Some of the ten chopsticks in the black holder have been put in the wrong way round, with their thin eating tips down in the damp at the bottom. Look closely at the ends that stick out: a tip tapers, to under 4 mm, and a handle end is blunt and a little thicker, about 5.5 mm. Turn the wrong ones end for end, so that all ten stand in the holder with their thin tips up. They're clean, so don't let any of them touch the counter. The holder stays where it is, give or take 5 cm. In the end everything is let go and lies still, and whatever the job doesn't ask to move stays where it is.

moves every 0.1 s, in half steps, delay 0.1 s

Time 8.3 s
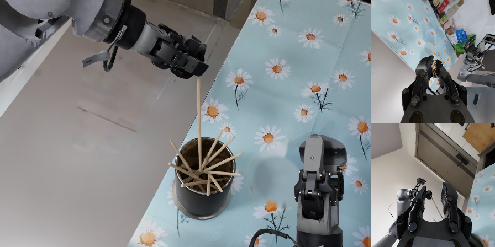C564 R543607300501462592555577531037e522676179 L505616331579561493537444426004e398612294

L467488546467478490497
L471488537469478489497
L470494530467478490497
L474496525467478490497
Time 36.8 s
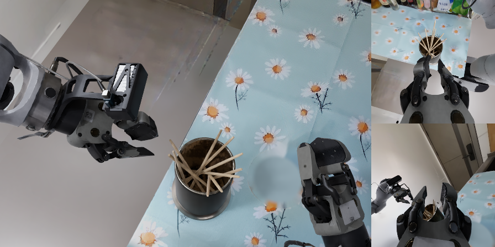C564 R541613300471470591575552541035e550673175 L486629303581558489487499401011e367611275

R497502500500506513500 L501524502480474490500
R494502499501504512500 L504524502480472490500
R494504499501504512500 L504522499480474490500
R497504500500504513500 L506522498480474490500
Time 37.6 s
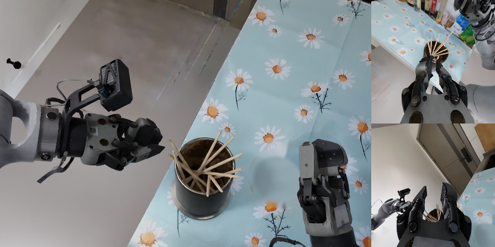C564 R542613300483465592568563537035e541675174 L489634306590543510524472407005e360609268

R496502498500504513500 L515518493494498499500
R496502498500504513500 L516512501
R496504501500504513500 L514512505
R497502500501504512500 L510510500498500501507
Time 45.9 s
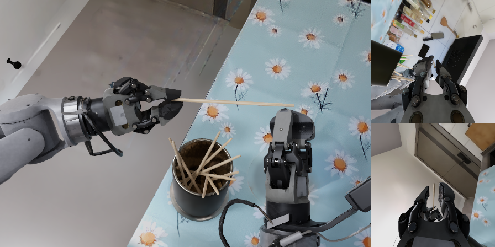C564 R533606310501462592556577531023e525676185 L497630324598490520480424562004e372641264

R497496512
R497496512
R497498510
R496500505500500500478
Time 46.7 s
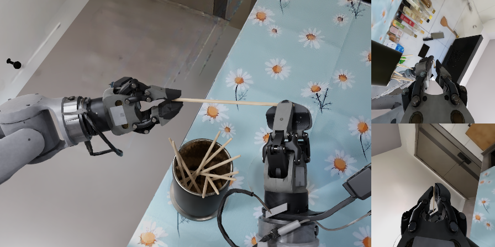C564 R533605312501462592556577531004e525675188 L497630324598490520480424562004e372641264

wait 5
L497500500500500500537
L497500500500500500537
L484504499500500500528
L473506501500500500509
R507502477501496484497 L451504505
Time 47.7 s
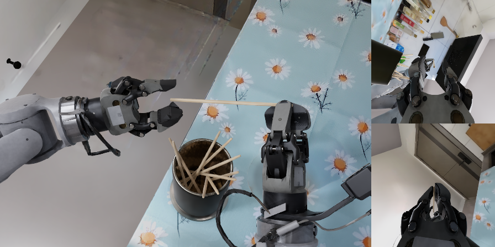C564 R533605312501462592556577531004e526675187 L495630325598490520480424561039e370639264

R514502452501490472497 L438500507
R517502447500490464497 L433494514
R511500451501490462497 L432488517
R498498458501488462497 L433480524
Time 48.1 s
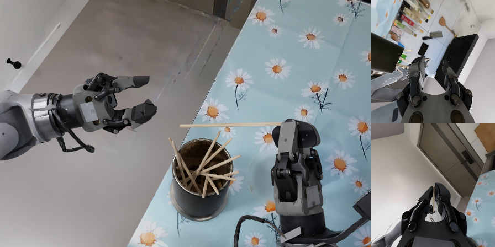C564 R533605304487462592567565537004e535676181 L484629326598489519480424562040e364633261

R495498464502490463497 L434476525
R487496470502490463497 L461486515e486482491
R481494475502488463497 L486500505e498502494
R473494478502488463497 L500504500
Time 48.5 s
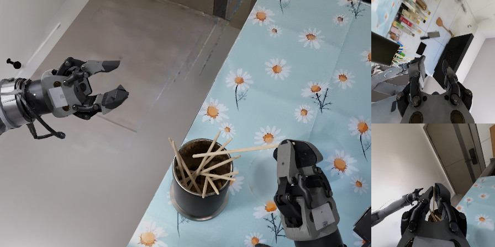C564 R530605297469467589577546544004e546674177 L474625330597490520480423561040e359626259

R468496482502490463497
R462498486502488463497
R457500490502488463497
R452506494504488462497
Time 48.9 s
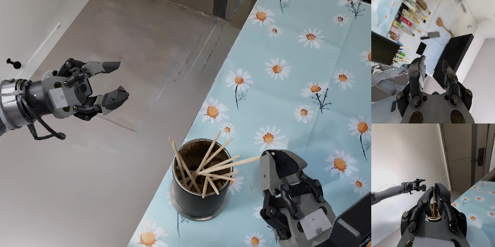C564 R522605294454476586582525551004e556671177 L474625330598490520480424561040e359627259

R446508496504486462497
R447524500500488464497
R447536503502488466497
R463554508501492479497
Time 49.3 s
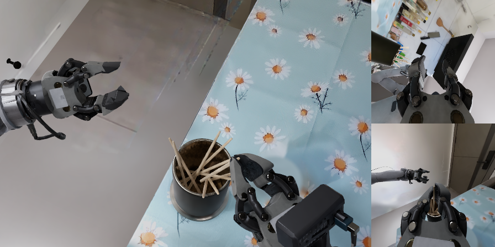C564 R511609293442488581581503559004e562667181 L474625330598490520480424561040e359627259

R484566512500498493497
R496550508
R495546506
R496548508
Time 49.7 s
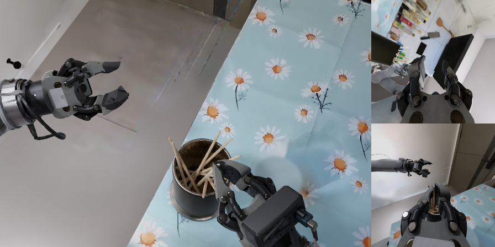C564 R508619294440491579580498560004e561668179 L474625330598490520480424561040e359627259

R494556509
R496548508
R498536507
R498530507
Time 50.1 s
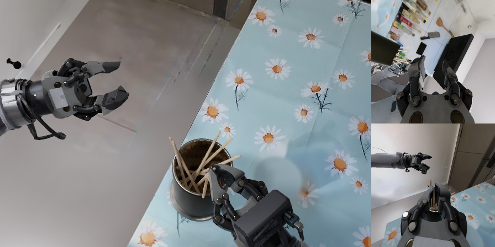C564 R507628296440491579580498560004e559669176 L474625330598490520480424561040e359627259

R498516504500500500514
R498506501500500500513
R500500500501500502510
hold
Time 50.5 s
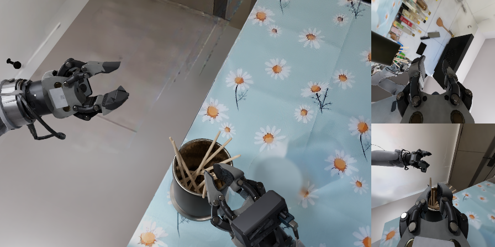C564 R506631296440491579580498560015e559669175 L474625330598490520480424561040e359627259

hold
hold
hold
R506490495
R513482490
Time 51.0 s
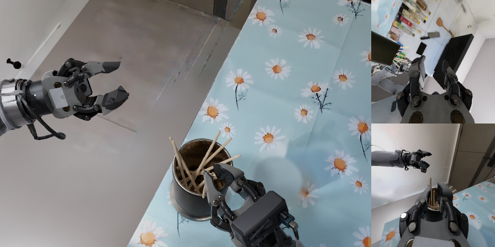C564 R506631296440491579580499560015e559669175 L474625330598490520480424561040e359627259

R530468490500502503500
R541462491499504508500
R552456498500510520500
R558458503499512528500
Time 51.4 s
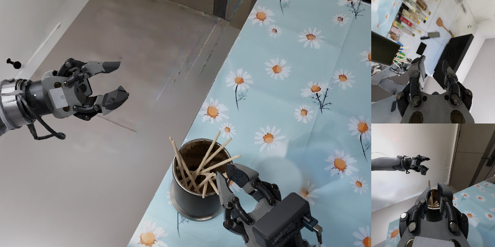C564 R512625295442488580581504559015e560669174 L474625330598490520480424561040e359627259

R560462507498512534500
R564460511500512533500
R564462514499512531521
R558466513499512528521
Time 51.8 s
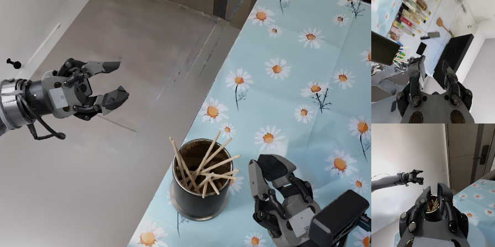C564 R524617296452477585582523552019e558670173 L474625330598490520480424561040e359627259

R546472510500508520513
R536478508499506516500
R533482507500506513500
R526482505501504512500
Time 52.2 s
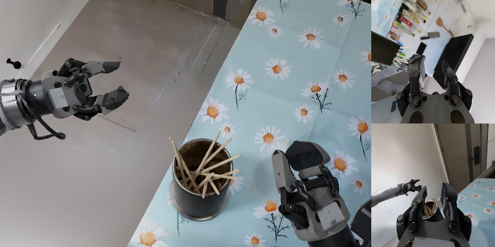C564 R533612298460472587581535548036e556671174 L474625330598490520480424561040e359627259

R522486506502504509500
R518486504500504507500
R515488503499502506500
R514488502501502504500
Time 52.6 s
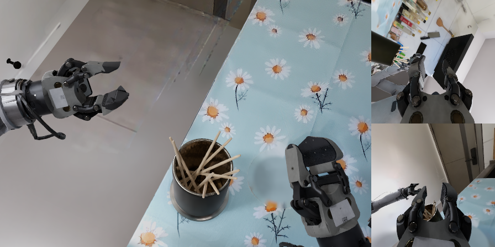C564 R537610299464469588580540546036e555671176 L474625330598490520480424561040e359627259

R515490503501502504500
R515490503499502506500
R512492503
R506494501
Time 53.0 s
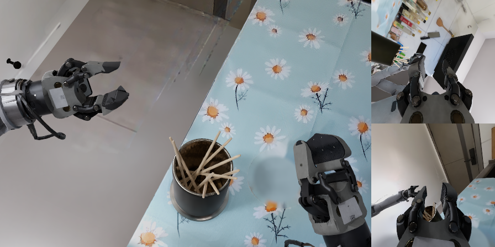C564 R539608300466469589579542545036e555671176 L474625330598490520480424561040e359627259

R503496500
hold
hold
hold
hold
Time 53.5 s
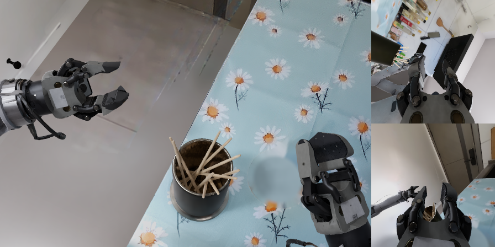C564 R539608300466469589579542545036e555671177 L474625330598490520480424561040e359627259

hold
hold
hold
hold
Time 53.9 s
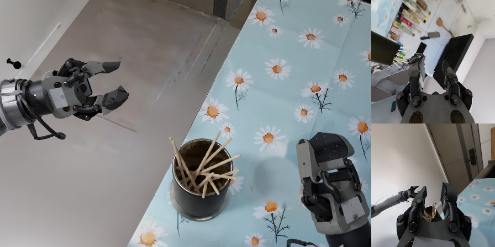C564 R539608300466468589579542545036e555671177 L474625330598490520480424561040e359627259

hold
hold
hold
hold
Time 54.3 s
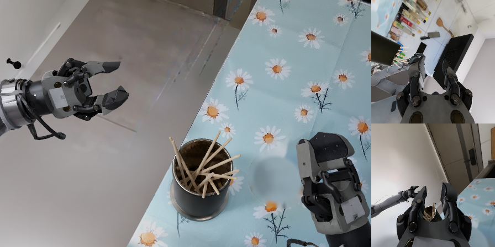C564 R540608300466468589579542545036e555671177 L474625330598490520480424561040e359627259

hold
hold
hold
hold
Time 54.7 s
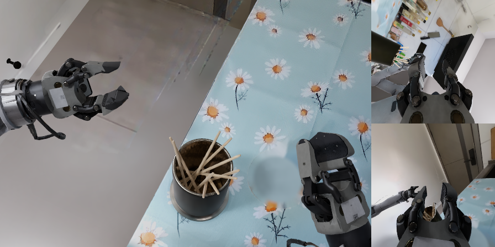C564 R540608300466468589579542545036e555671177 L474625330598490520480424561040e359627259

done
